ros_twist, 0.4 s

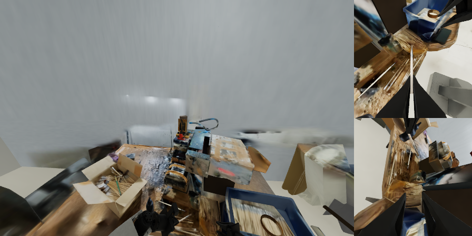R 439 -160 175, 64 60 -48, 66 -11 74, 35. L 467 59 162, 29 -71 -64, -93 -37 -1, 5. Base. Camera 145 58 885, 94 0 -33, 0 -100 0

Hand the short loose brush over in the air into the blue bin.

right_twist: {linear: {x: -0.019, y: 0.140, z: 0.022}, angular: {x: -0.23, y: -0.35, z: 0.57}}
right_gripper: {position: 0.036}
left_twist: {linear: {x: 0.000, y: -0.001, z: 0.000}, angular: {x: 0.00, y: 0.00, z: 0.00}}
left_gripper: {position: 0.000}
cmd_vel: {linear: {x: 0.000, y: 0.000}, angular: {z: 0.000}}
